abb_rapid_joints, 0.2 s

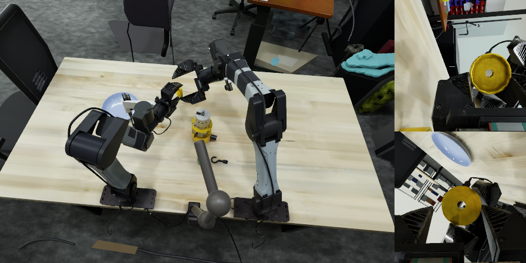R joints 24 125 113 -50 -53 81, 408 98 184, -6 84 -53, -70 -42 -58, 79. L joints -14 90 20 70 13 -85, 396 107 175, 89 -45 -2, -3 -9 100, 63. Camera -170 -8 846, 50 3 -87, 9 -100 2
T_ROB_R: MoveAbsJ [23.6,125.2,112.8,-49.7,-52.8,80.8], vmax, fine, tool0;
T_ROB_R: g_MoveTo 78.5;
T_ROB_L: MoveAbsJ [-13.7,90.2,19.8,69.8,13.5,-84.8], vmax, fine, tool0;
T_ROB_L: g_MoveTo 62.7;

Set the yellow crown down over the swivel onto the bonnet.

T_ROB_R: MoveAbsJ [24.4,125.2,111.3,-49.2,-51.9,80.9], vmax, fine, tool0;
T_ROB_R: g_MoveTo 79.2;
T_ROB_L: MoveAbsJ [-13.7,90.1,19.7,69.7,14.0,-84.8], vmax, fine, tool0;
T_ROB_L: g_MoveTo 56.7;
